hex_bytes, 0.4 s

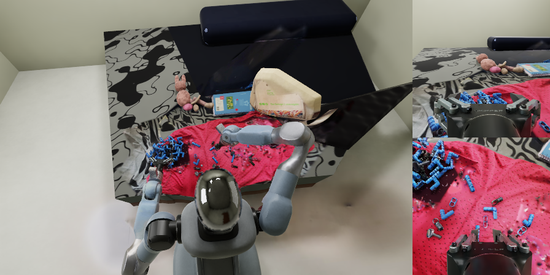R 48 1221 719, -22 94 26, 78 1 62, 30. L -300 1207 690, 6 26 96, 100 -1 -6, 103. Camera 1365, -2 84 55, 100 2 0

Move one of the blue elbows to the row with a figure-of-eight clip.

done
